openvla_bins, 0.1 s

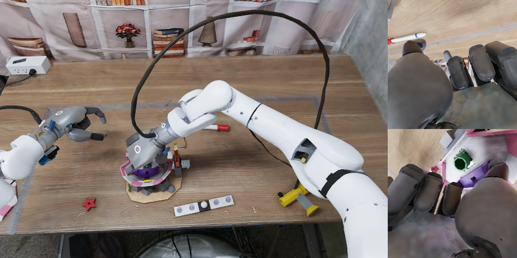R -139 116 883, -3 33 94, 99 -8 6, 70, tips -56 -125 235, -58 -213 235, -14 -138 140, 5 -143 133, 21 -150 124. L -281 0 900, 49 38 79, -26 -80 55, 39, tips -68 144 222, -68 193 222, -32 150 130, -10 154 129, 2 168 110. Camera 875, 0 -57 -82

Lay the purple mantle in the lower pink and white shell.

128 130 127 128 128 128 169 128 128 128 128 128 128 128 128 128 128 128 128 128 128 128 128 128 128 128 128 128 110 128 128 128 128 128 128 128 128 128 128 128 128 128 128 128
